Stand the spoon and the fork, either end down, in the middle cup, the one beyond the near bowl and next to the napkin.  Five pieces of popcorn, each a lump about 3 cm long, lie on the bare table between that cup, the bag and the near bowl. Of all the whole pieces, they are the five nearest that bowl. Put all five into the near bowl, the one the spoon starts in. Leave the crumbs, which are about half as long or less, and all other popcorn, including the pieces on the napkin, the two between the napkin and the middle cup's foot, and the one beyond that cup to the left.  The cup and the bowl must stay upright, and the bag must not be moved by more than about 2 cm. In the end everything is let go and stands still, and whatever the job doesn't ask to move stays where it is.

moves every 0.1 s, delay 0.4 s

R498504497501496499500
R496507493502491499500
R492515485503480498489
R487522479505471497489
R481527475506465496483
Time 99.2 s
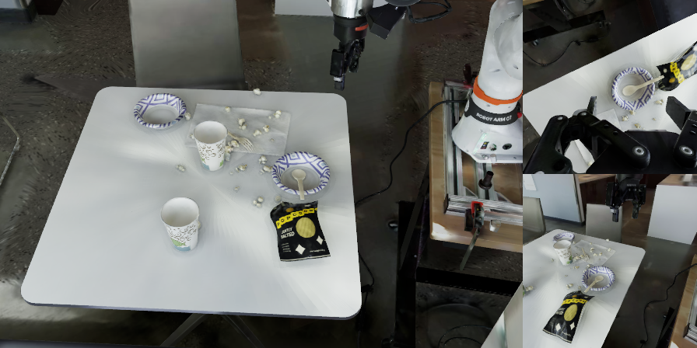C548 R548714509502599484453487413088e660613521

R477530472507462495492
R475531471507460494485
R474531471507460494492
R473531471506460494486
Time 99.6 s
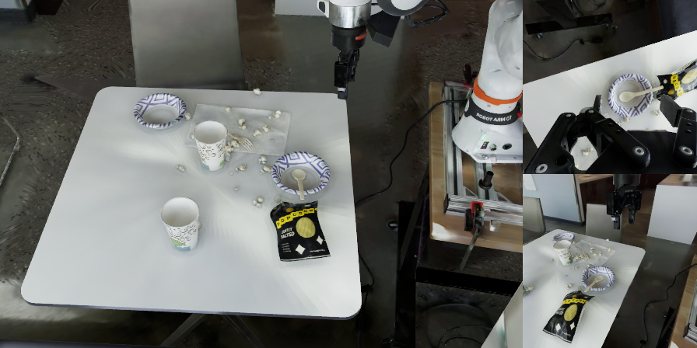C548 R547720504507599489473491404075e654612522

R473530471506460494492
R473530471506459494486
R474530471506459494492
R475530471506460494485
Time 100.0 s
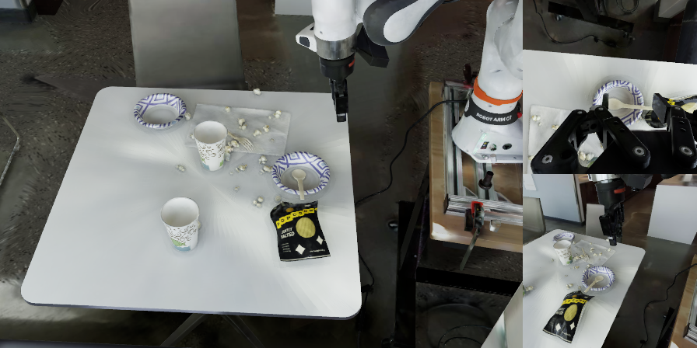C548 R543729495515599501512499401058e639613521

R475530471506460494492
R476530472506460494486
R476529472507460493492
R476529473507460493493
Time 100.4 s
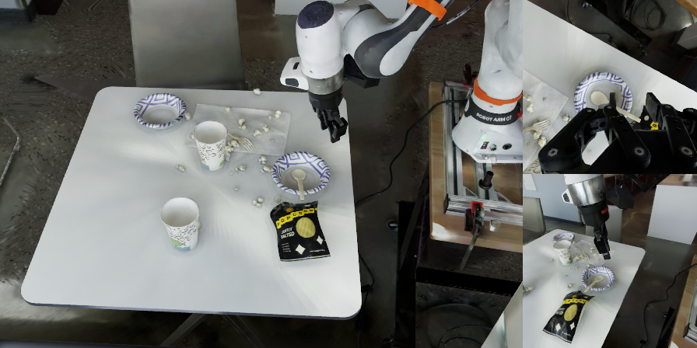C548 R538738487517598514550504413041e624616519

R476529473507460493500
R476529474507462494500
R477528475507463494500
R479525478507467494500
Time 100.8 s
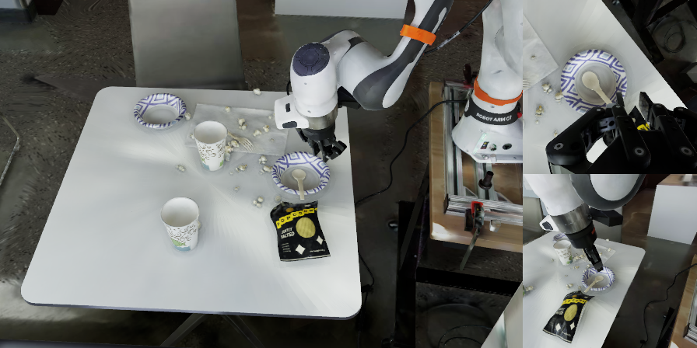C548 R533748479514595527580505440027e611621516

R481523481507470495500
R483519486506475496500
R485515491505479496500
R488510496504485497500
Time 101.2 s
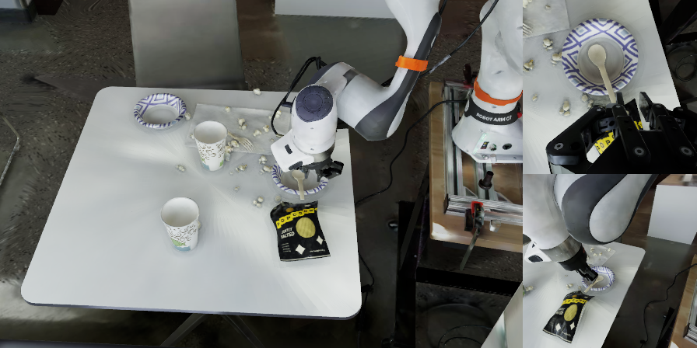C548 R528757472506593536596504474026e601628511

R490505499503489498500
R492501500502493499500
R493498500502495500500
R493496499501497500500
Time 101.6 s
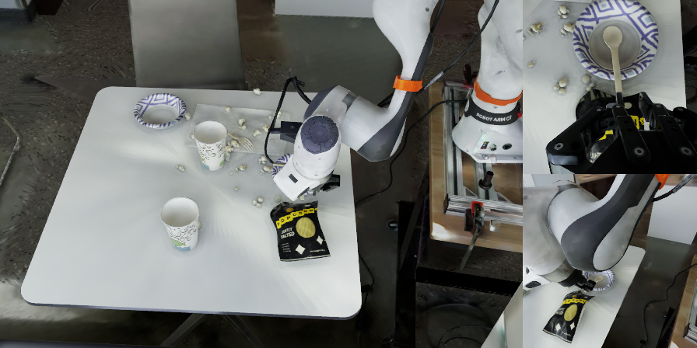C548 R525764468501591541600501495026e596633508

R494496499
R494496499
R495497500
R497498500
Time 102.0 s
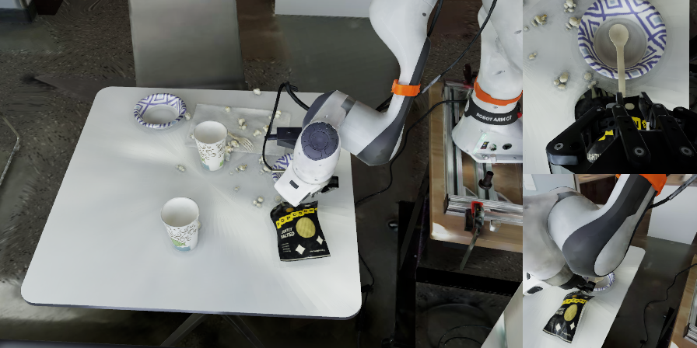C548 R525765468501591542600500499026e595634508

hold
hold
hold
hold
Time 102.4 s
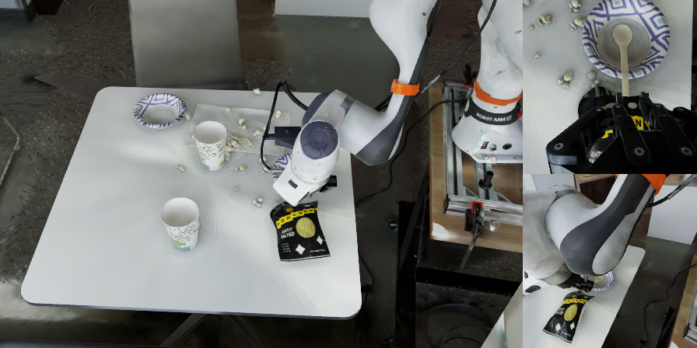C548 R523764468500591542600500501026e595634508

hold
hold
hold
R500507505
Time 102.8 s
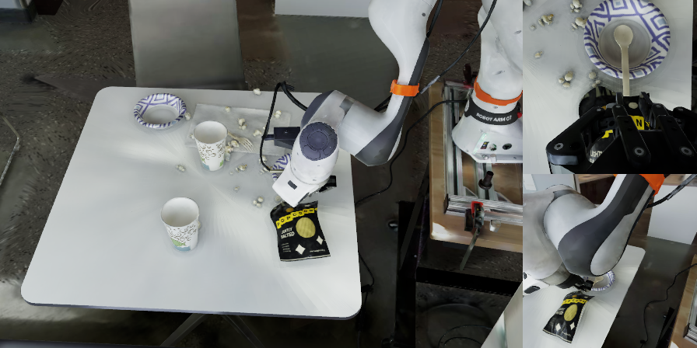C548 R523764468500591542600500501026e594634507

R500514509
R500514509
R501518510
R501518508
R501517507
R501516507
R502514506
R502510504498501502500
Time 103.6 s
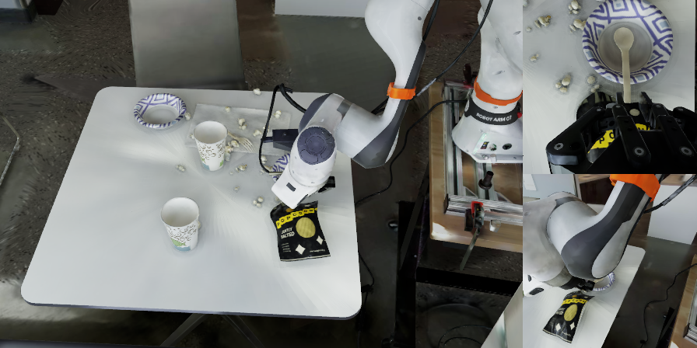C548 R523768471501590544600498502026e593636507

R502509504498501502500
R503509504498501502500
R503509504498502502500
R503509504498502502500
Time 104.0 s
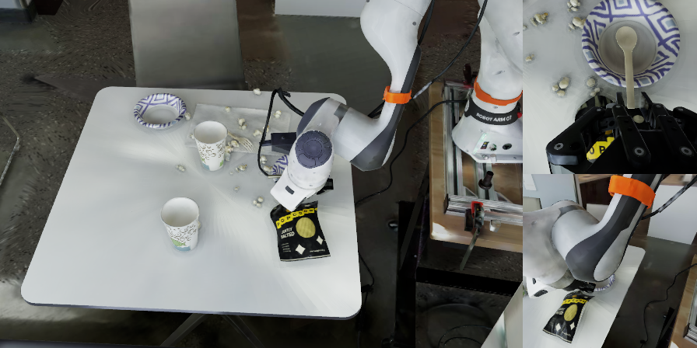C548 R523771472501590544600498502026e592637507

R503508503498502502500
R503506502498502503500
R503505502498502503500
R503504501498502503500
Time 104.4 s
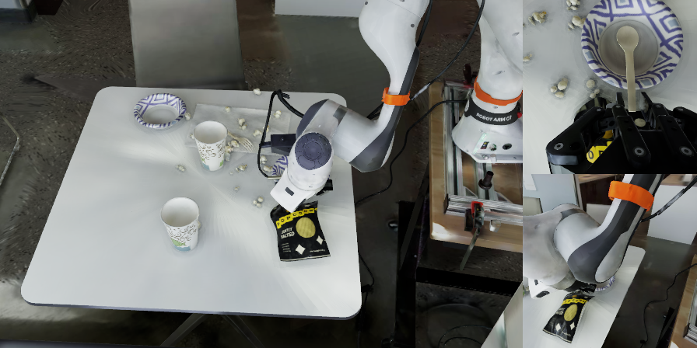C548 R523773473501590544600498503026e591638507

R503503502498502502500
R503503501498502502500
R503502502498502502500
R502501502
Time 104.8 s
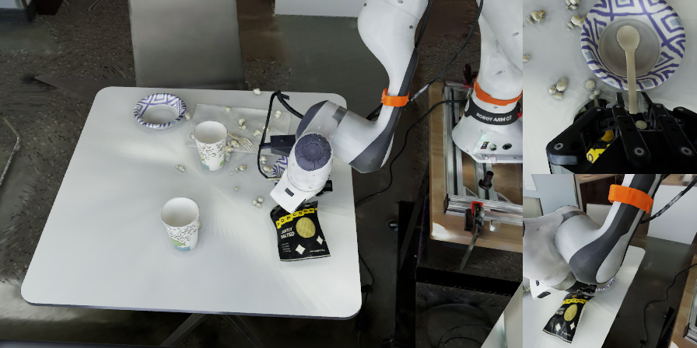C548 R523774473501590544600498503026e591638507

R502499502
R501497502500500501474
R500495502500500501474
R500495501500500500477
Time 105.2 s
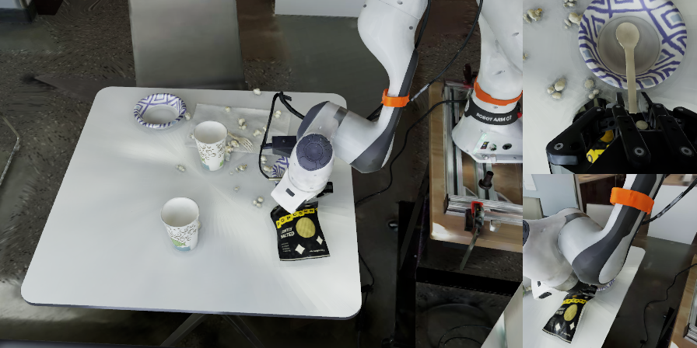C548 R523775473500590543600499501026e591638507

R500496500500500500488
R501499500500500500491
R501500500500500499491
R501501500500500499491
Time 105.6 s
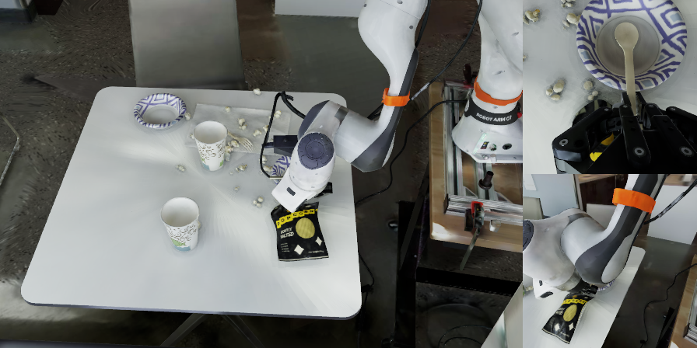C548 R523775474500591542600500501009e591638508

hold
hold
hold
hold
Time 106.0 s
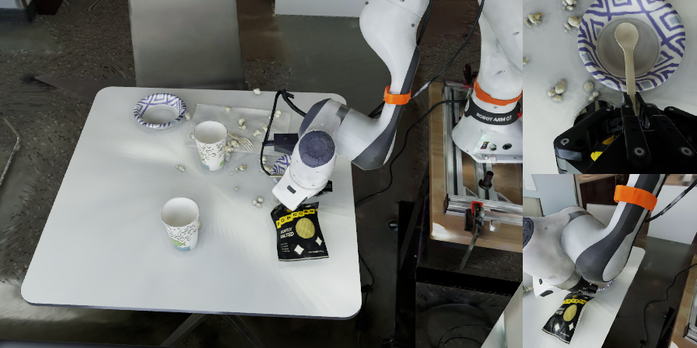C548 R523774474499591542600500501009e592637508

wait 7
R500493498
R500485497
R497464495494501501491
R493444494488503502491
R483429501482504503491
R477423509479505505491
R470428518477505506491
R466435524477506506491
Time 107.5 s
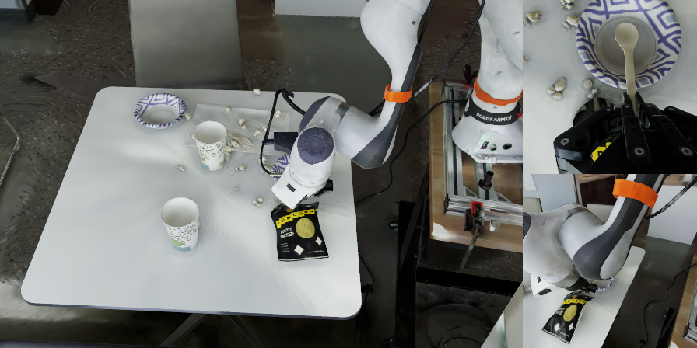C548 R523770472501592538600499499009e594634510

R462444527477505506491
R458450527477505505491
R453456527477505505491
R448458526477506505491
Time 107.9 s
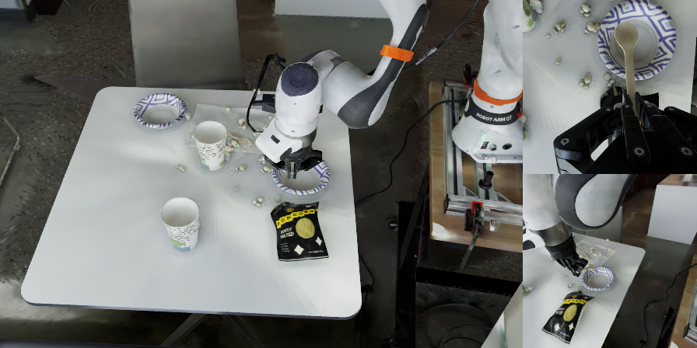C548 R513748474500599516600501492009e603626518

R449464523479505505491
R451470520481504505491
R454476516483504504491
R454481513483503503491
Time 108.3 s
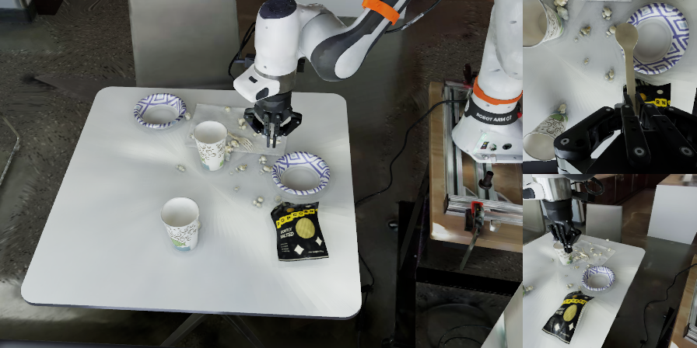C548 R500733484496600492599502484009e607622525

R452484513483503503491
R452486515483503502491
R453489516484503502491
R457491514485502501491
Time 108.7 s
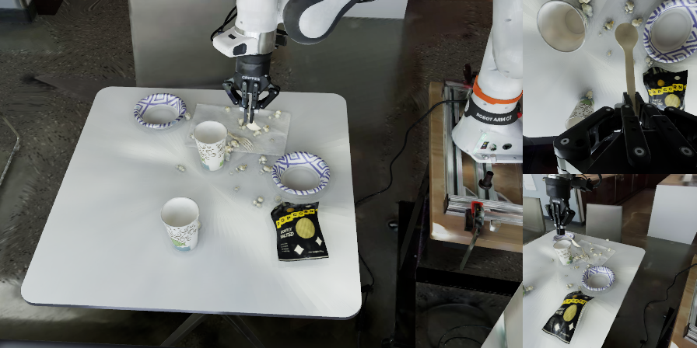C548 R488724491491596475597504478009e606623531

R462494511487502501491
R469496506489501501491
R474498503491500501491
R478499502492500500491
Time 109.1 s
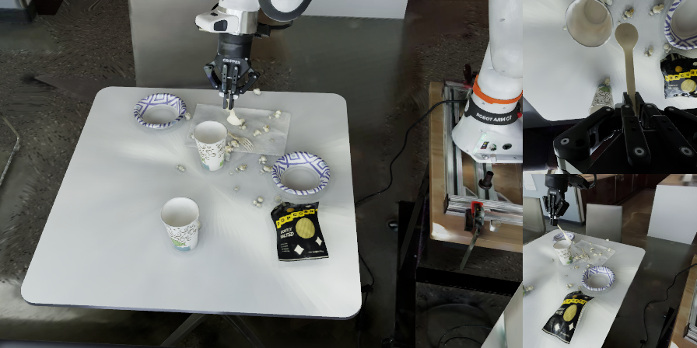C548 R476720497486591461596503473009e601627536

R481499502494500500491
R482499502494500500491
R484499502495500500491
R487500502496499500491
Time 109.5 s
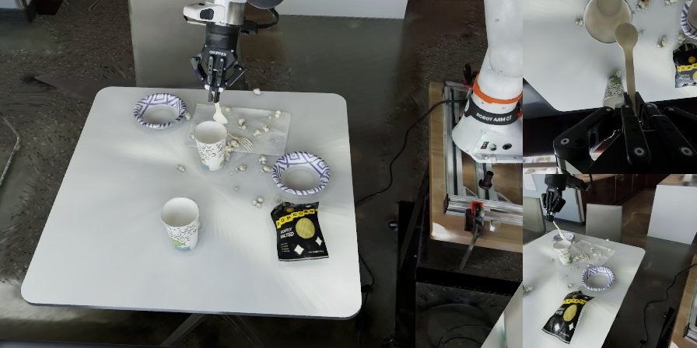C548 R469719500484587454596501470009e596631540

R488500502496499500491
R488501502496499500491
R489501502496500500491
R491501501497499500491
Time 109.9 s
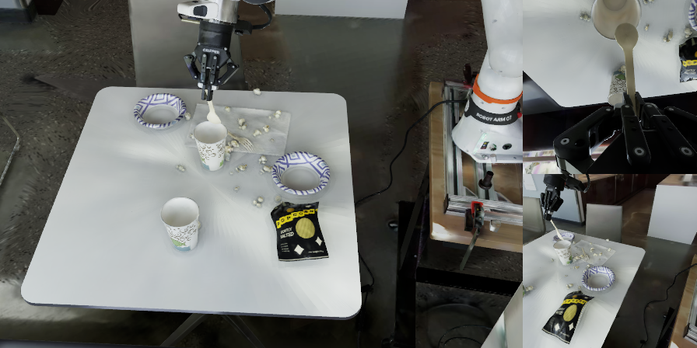C548 R466719501483585450595501469009e593634541

R493501500
R495501499
R496500499
R497501499
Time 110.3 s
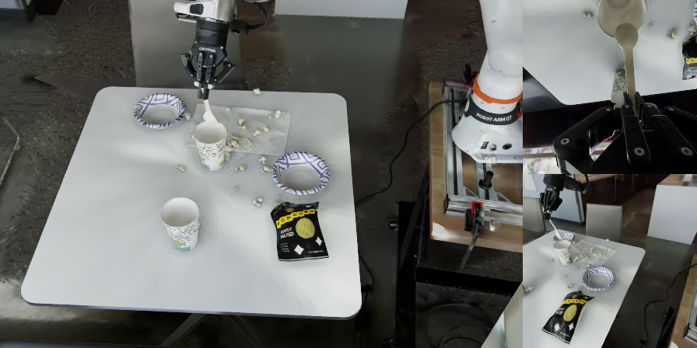C548 R464719502483584448595500469009e592635542

R497501499
R497501500
R497501500
R498501500
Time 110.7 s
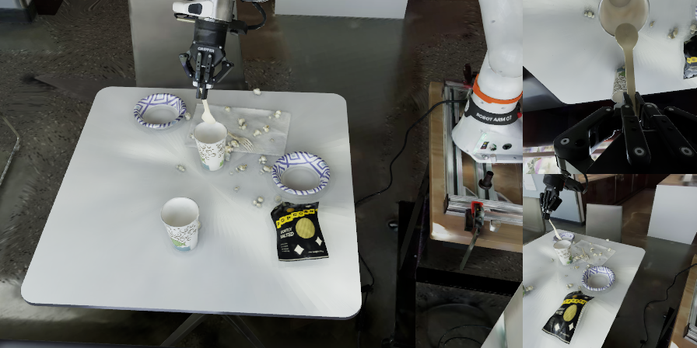C548 R463718502483584448595500469009e591636543

hold
hold
hold
hold
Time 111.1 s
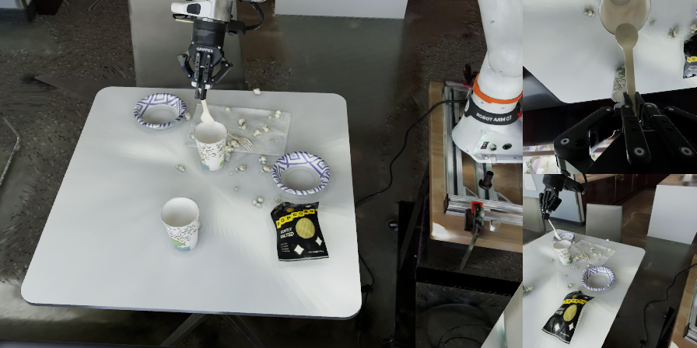C548 R462719502484583447595499470009e591637543

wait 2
R502505502
R502510502
R502524503
R502537504
R502548505
R501554506
R501543505
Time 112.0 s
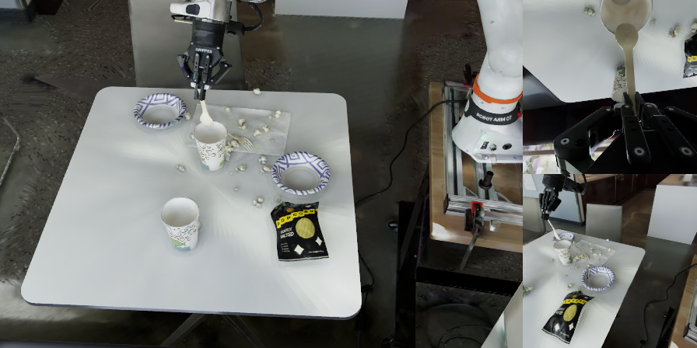C548 R462720502484583446596499470009e589638544

R501539505
R501533505502502502491
R501530506502502502491
R502524505502501502491
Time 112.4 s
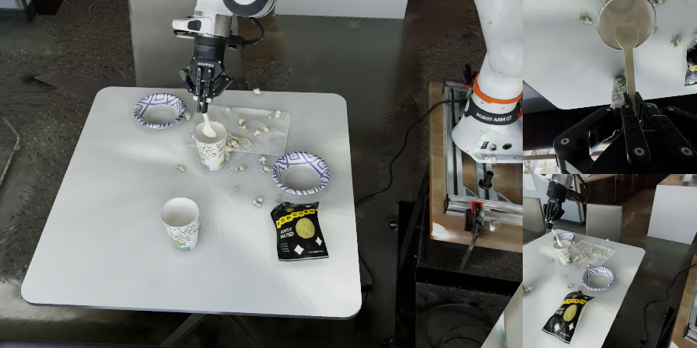C548 R463733502485582445596498471009e587642545

R502522505
R502519505
R501518505502501501491
R501517505502502501491
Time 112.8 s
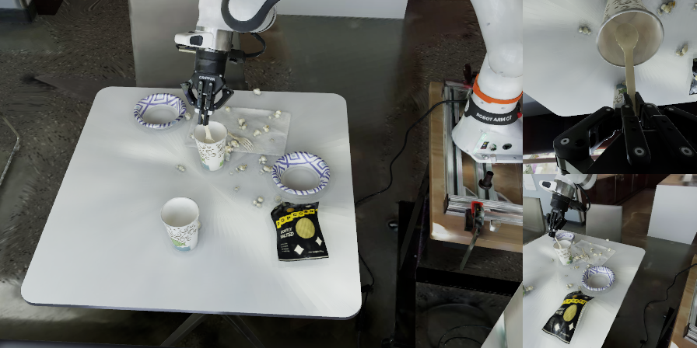C548 R463741503485582445596498471009e585645546

R501515505503502501491
R501515504503501501491
R502515504503501501491
R502512504503501502491
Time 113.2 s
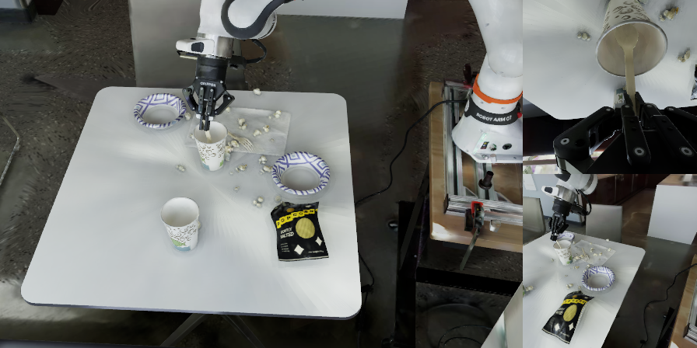C548 R463745503485582445596498471009e584646547

R501511504503501502491
R501509503503501502491
R502508503503501501491
R502507503503501501491
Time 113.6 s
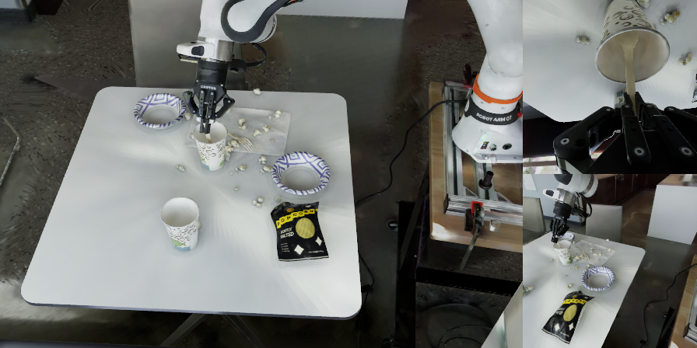C548 R463748503485582445596498470009e583647547

R502507503503501501491
R502507503503501501491
R502507503503501501523
R502506503503501501523
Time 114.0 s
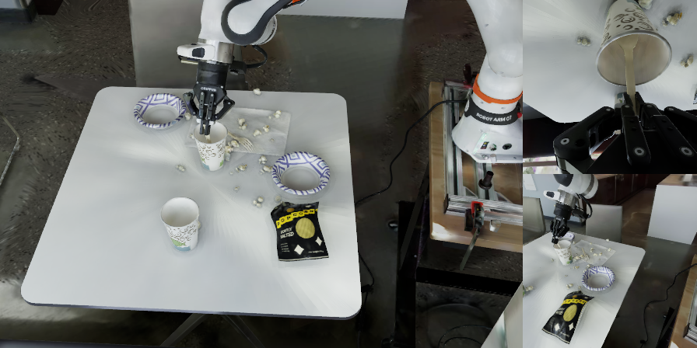C548 R463748503485582445596498470009e583648547

R502503502502500501523
R502500501502500500520
R501498501501500500510
R501497501
R501497501
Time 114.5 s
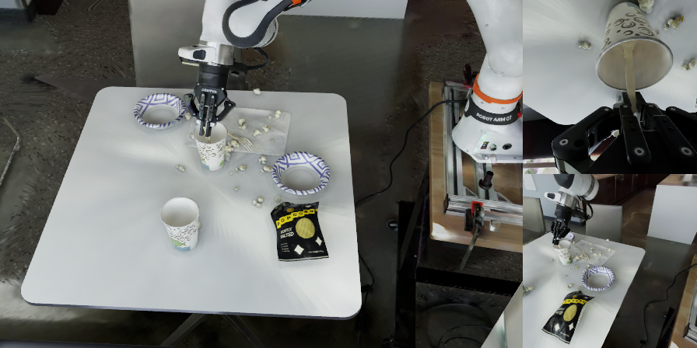C548 R463750504483583446595499470022e583648547

R502498501
R502499500
hold
hold
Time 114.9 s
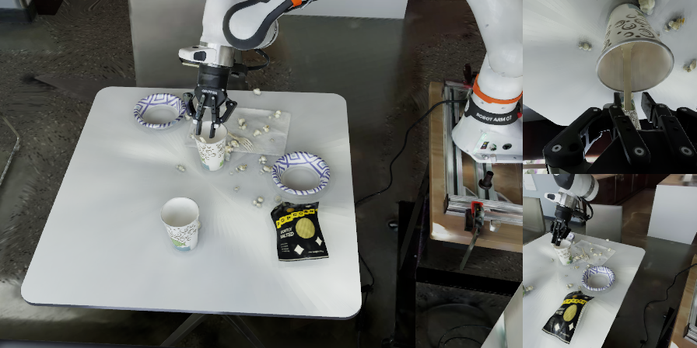C548 R463750504483583447595500470032e583647547

hold
hold
hold
hold
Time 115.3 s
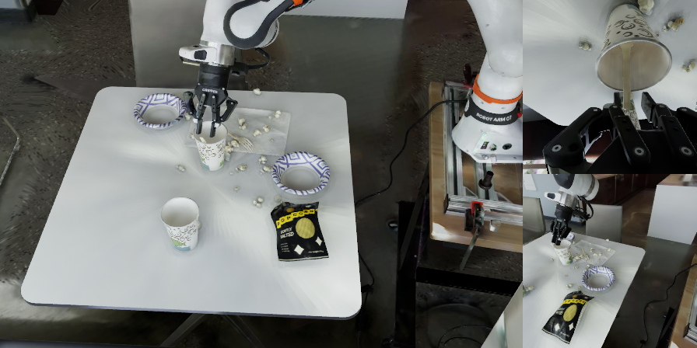C548 R463750504483583447595500470032e583647547

hold
R500496502500504497500
R500492504501508495500
R500489514502518490500
R501488522504525485500
R502491529504531482500
R503495533505533480500
R503500534505534479500
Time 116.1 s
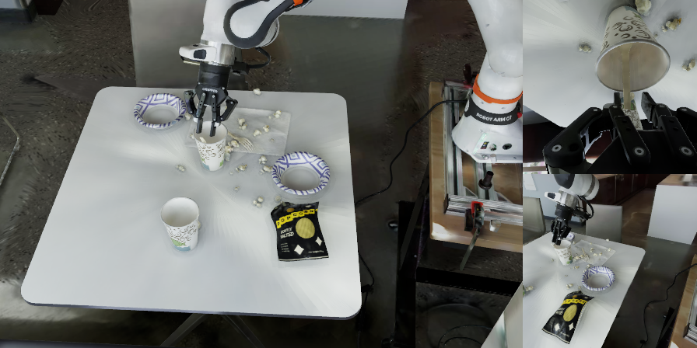C548 R463749506482584449593497463032e584646546

R503504534505534479500
R501507533504534479500
R499508533504535479500
R498510532504535479500
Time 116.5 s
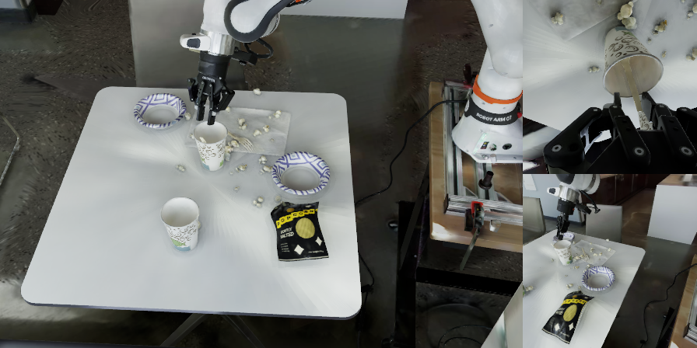C548 R463747516482589458575484435032e585643543

R496512532504535479500
R495516530504535478500
R493521530504534478500
R492526529504534479500
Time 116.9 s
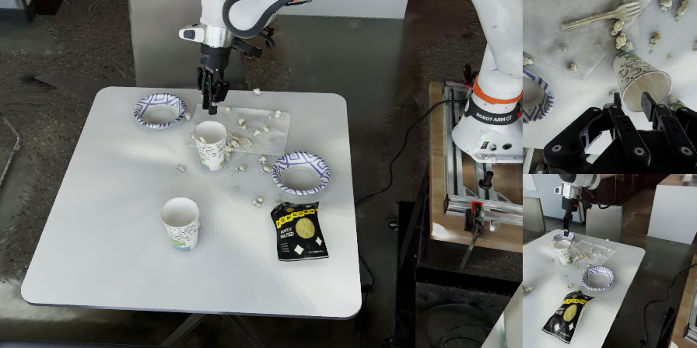C548 R465748527488594468543476413032e584643540

R492529528505534479500
R493532526505535479500
R493534525505535478500
R494537519505534479500
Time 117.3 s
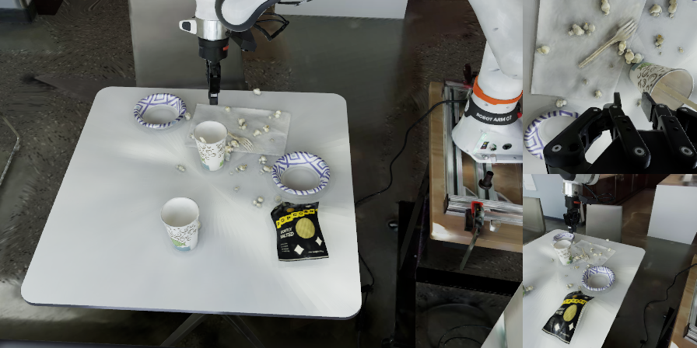C548 R467750538497597475504475403032e581647539

R495540515505533480500
R496541507504529482500
R497539501504526483500
R496534496503522486500
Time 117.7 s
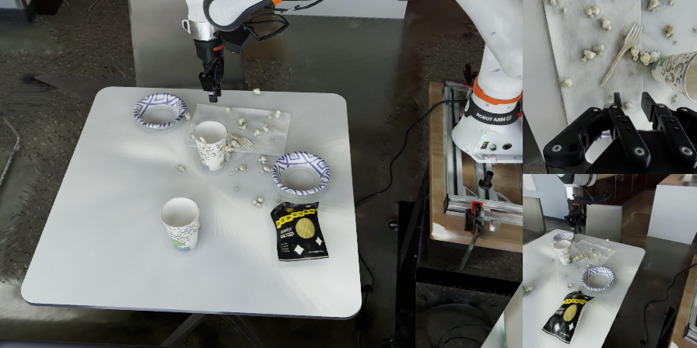C548 R468756546509597478465482408032e576657540

R496530493502518489500
R496524492501513492500
R497519492500510494500
R497514493499506496500
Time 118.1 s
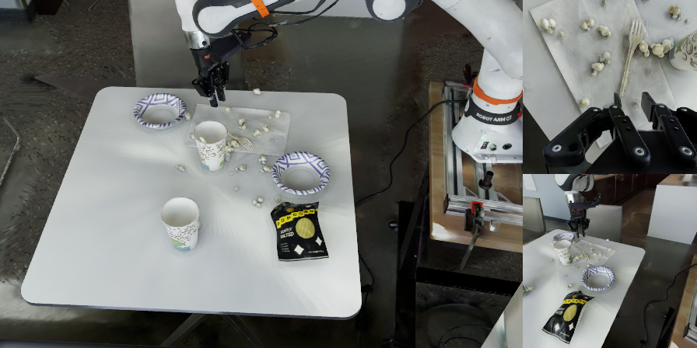C548 R469764550519596479439494421032e571669540

R498511494498504497500
R499510494498502498500
R499509495498502498500
R500510495498501498500
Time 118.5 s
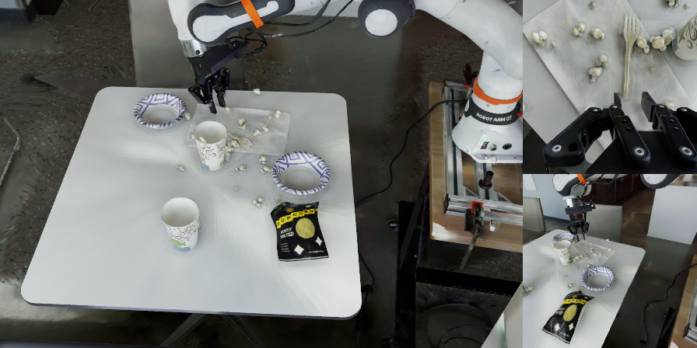C548 R469768549522595479431500428032e569677540

R499509496
R497505498
R495500499
R496495500
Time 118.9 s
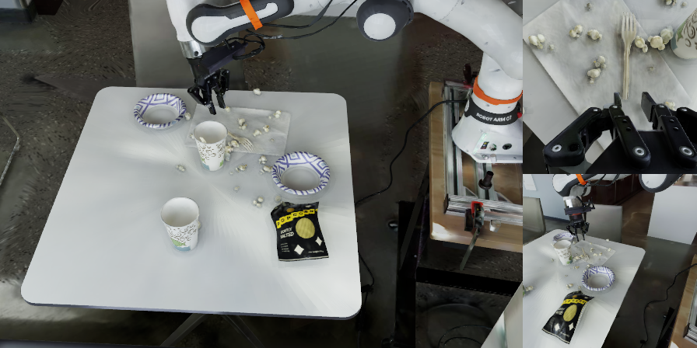C548 R469769548523595478429501429032e568680541

R497494501
R499495501
R501498501
hold
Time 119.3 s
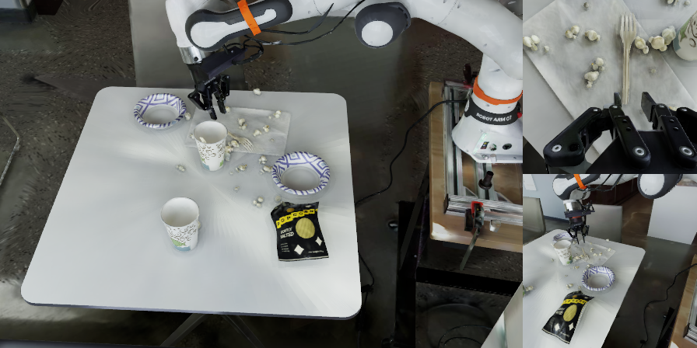C548 R468772547524594477429501429032e568683541

R502501500
R502501500
R502501500
R502501499
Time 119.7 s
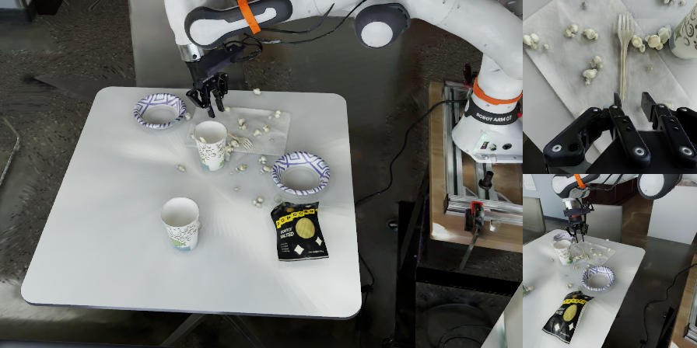C548 R468770548523595477429500429032e567684541

R502501499
R502501499
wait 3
R499498499
R499498499
R499498500
R500506499
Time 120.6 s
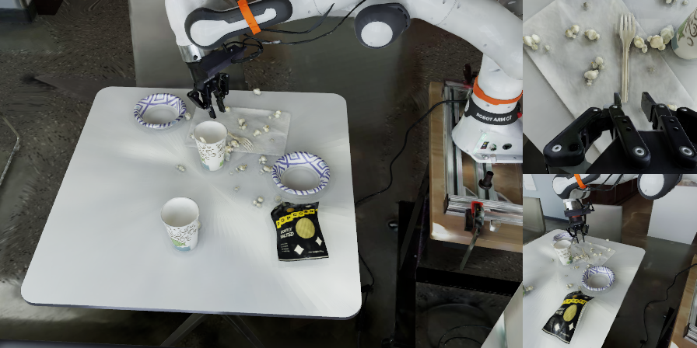C548 R468771548524594477429500429032e568684541

R501515498500499500500
R502515498
R502519497
R501519497500498501500
R501519497
R501518497500497501500
R501515498500497501500
R499511499500497501500
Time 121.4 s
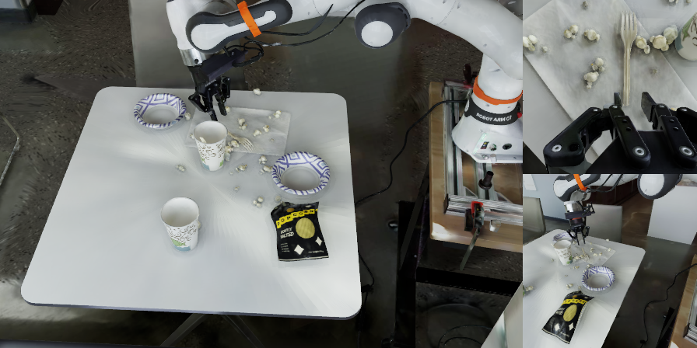C548 R469775547524594477429501430032e567683541

R499510499500497501500
R499511499500497502500
R499512499500497502500
R499511499500497501500
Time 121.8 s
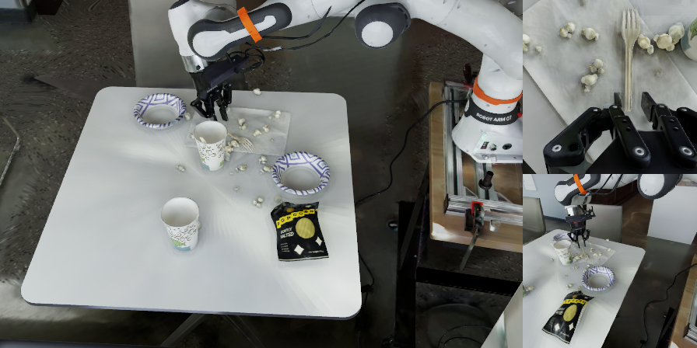C548 R470779546524594476429501430032e567683540

R500508499
R498505499
R498505499
R498505500
